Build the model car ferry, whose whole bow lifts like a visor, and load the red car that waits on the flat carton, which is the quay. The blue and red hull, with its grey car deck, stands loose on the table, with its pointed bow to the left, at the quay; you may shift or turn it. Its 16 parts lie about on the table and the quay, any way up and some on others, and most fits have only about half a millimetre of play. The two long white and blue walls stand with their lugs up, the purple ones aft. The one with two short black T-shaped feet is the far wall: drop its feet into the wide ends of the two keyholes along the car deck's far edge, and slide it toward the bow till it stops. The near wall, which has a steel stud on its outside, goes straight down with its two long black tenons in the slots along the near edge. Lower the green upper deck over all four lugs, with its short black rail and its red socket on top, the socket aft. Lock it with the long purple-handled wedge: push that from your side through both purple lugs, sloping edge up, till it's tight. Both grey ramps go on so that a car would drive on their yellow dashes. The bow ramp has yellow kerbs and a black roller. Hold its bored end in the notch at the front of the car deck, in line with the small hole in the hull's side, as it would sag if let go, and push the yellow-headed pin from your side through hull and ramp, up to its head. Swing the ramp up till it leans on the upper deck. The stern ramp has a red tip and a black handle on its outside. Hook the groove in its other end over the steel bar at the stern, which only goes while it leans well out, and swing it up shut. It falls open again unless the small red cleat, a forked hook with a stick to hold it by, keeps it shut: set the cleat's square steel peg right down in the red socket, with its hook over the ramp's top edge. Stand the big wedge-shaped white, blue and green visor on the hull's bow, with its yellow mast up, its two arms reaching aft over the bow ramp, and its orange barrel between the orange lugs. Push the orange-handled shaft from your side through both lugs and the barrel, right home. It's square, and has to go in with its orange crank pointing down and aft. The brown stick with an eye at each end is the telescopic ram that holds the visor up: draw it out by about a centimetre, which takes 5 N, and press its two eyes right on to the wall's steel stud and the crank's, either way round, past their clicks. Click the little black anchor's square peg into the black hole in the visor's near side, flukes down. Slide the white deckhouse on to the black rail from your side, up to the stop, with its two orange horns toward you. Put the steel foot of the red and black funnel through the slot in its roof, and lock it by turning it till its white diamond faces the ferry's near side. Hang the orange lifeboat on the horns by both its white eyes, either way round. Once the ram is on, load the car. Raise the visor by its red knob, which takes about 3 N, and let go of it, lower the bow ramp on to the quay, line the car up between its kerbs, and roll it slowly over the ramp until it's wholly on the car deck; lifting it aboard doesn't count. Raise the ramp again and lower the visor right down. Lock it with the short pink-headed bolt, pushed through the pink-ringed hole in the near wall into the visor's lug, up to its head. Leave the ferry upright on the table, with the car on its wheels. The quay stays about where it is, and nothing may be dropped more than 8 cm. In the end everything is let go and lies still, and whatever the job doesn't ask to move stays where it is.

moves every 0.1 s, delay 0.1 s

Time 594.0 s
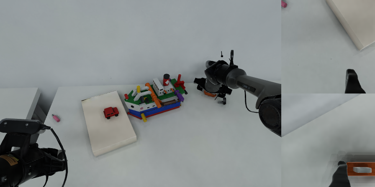C547 R572641383525587543586500450058 L441604300507579560599501487033

hold
R501500500500500500460
R500500500500500500460
R500500500500500500460
R500500500500500500460
R500500500500500500460
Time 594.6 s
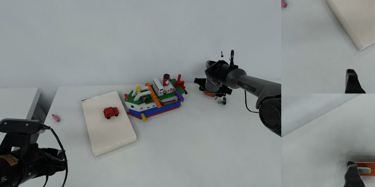C547 R572641383525587543586500450041 L441604300507579560599501487033

R500500500500500500460
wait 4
R499488499
R499476499
R499461499
R499449498
R497438496500498500490
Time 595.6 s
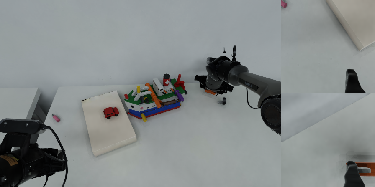C547 R572635383524587543587500450041 L441604300507579560599501487033

R495431493
R481439484499490499490
R468450476499484499490
R457468473499479499490
R454483472498479499490
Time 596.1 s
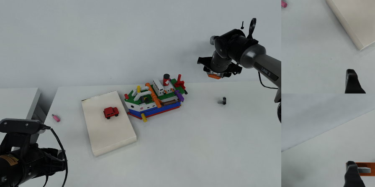C547 R565610379518587547593501462041 L441604300507579560599501487033

R463492478499483499490
R464494480499483499490
R463492479500482500490
R466491481500484500490
R464490480501483500490
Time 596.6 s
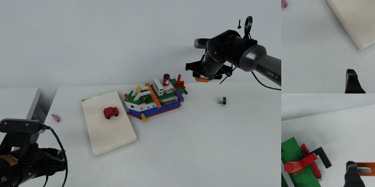C547 R552609371509588547599499483041 L441604300507579560599501487033

R462490479501482500490
R466492480501483500490
R464491479500483500490
R463491478500482500490
R466492480500484500490
